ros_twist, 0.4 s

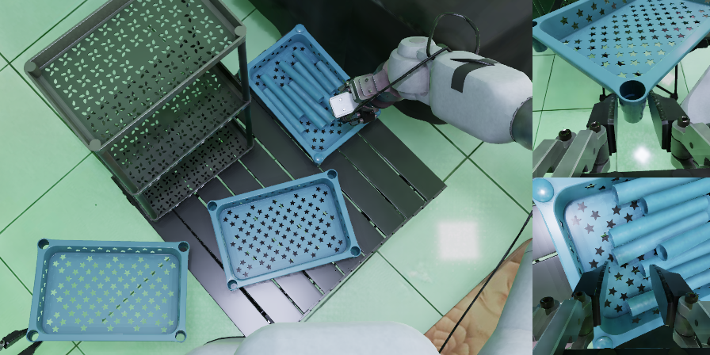R 551 -108 81, 11 32 -94, 92 34 22, 37. L 94 458 191, 53 -55 -64, -71 -70 1, 24. Camera 103 47 1340, 24 0 -97, -1 -100 0

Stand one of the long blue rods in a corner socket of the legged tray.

right_twist: {linear: {x: 0.087, y: 0.058, z: 0.011}, angular: {x: 0.32, y: -0.12, z: -0.67}}
right_gripper: {position: 0.038}
left_twist: {linear: {x: 0.000, y: 0.000, z: 0.000}, angular: {x: 0.00, y: 0.00, z: 0.00}}
left_gripper: {position: 0.000}
